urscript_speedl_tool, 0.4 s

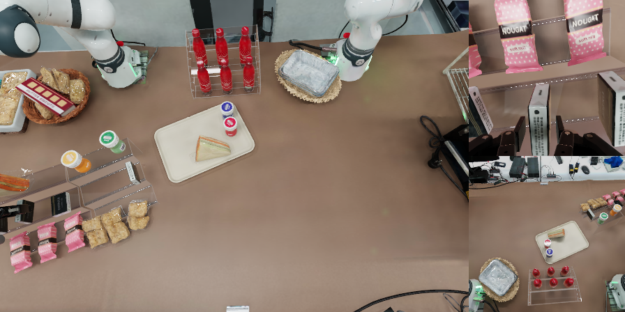R -754 815 148, -5 96 27, -98 1 -20, 41. Camera 949, -4 92 38, 100 4 0

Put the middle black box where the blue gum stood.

speedl(in_tool([-0.001, 0.002, -0.004, -0.01, 0.00, 0.00]), a=5)
rq_move(203)
